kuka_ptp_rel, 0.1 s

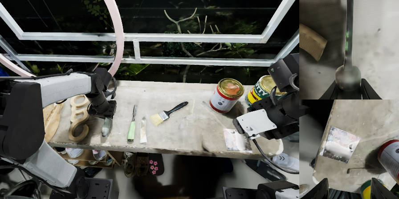R joints 11 66 66 -80 0 -102, 197 -260 194, 16 4 -99, 90 40 17, 47. L joints -7 99 58 -48 1 -8, 284 261 35, 1 -1 -100, 1 -100 1, 25. Camera -17 33 629, 56 7 -83, 6 -100 -4

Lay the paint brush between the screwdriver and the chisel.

R: GRIP(47.7)
L: PTP_REL {A1 -0.07, A2 0.02, A3 0.11, A4 -0.07, A5 -0.07, A6 -0.02}
L: GRIP(0.0)
